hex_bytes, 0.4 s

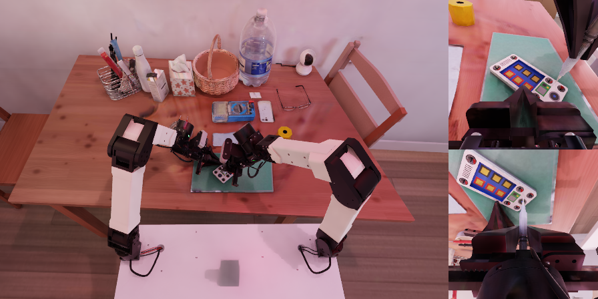R 18 835 423, -56 82 10, -15 1 -99, 11. L 3 898 476, 89 41 -20, -14 -17 -98, 0. Camera 923, 2 86 51, 100 -2 0

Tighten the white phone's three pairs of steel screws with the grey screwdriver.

81785B7EE5E37F9536FFF800800800800800800FFF
